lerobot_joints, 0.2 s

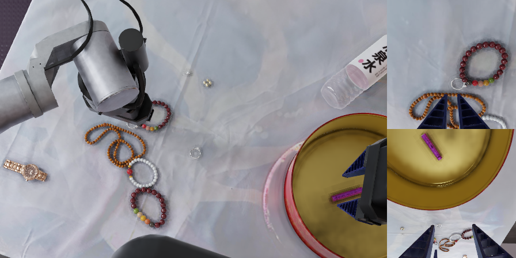R joints -52 -67 34 -106 -92 87 41, 354 -189 193, -2 26 -97, -100 -8 0, 48. L joints -50 48 -47 -89 58 84 45, 403 212 39, 10 0 -100, 0 -100 0, 14. Camera 104 -22 1092, 29 9 -95, 31 -95 0
{"right_j1.pos": -52.3, "right_j2.pos": -66.9, "right_j3.pos": 33.7, "right_j4.pos": -105.5, "right_j5.pos": -92.5, "right_j6.pos": 87.1, "right_j7.pos": 40.9, "right_grip.pos": 46, "left_j1.pos": -50.1, "left_j2.pos": 48.1, "left_j3.pos": -46.8, "left_j4.pos": -89.3, "left_j5.pos": 58.5, "left_j6.pos": 84.3, "left_j7.pos": 44.8, "left_grip.pos": 14}

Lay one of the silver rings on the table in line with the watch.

{"right_j1.pos": -52.3, "right_j2.pos": -66.9, "right_j3.pos": 33.7, "right_j4.pos": -105.5, "right_j5.pos": -92.5, "right_j6.pos": 87.1, "right_j7.pos": 40.9, "right_grip.pos": 47, "left_j1.pos": -50.1, "left_j2.pos": 48.1, "left_j3.pos": -46.8, "left_j4.pos": -89.1, "left_j5.pos": 58.5, "left_j6.pos": 84.1, "left_j7.pos": 45.0, "left_grip.pos": 14}
